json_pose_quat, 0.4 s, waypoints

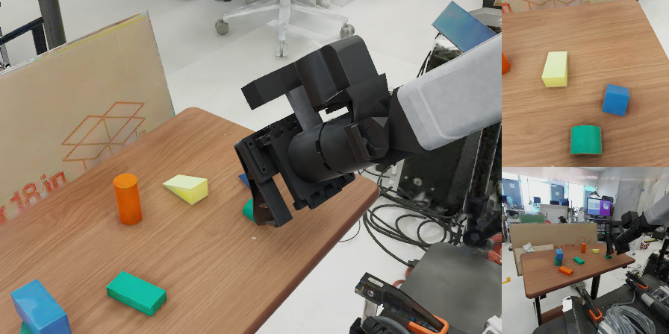R 488 -123 38, 74 -11 -67, -15 -99 0, 69. Camera 162 346 526, 50 -62 -60, -78 -62 0
{"arm": {"position": [0.488, -0.123, 0.038], "rotation": [0.033, 0.910, -0.068, 0.408], "gripper": 0.069}}

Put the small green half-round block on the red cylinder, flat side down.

{"arm": {"position": [0.519, -0.128, 0.017], "rotation": [0.033, 0.908, -0.068, 0.412]}}
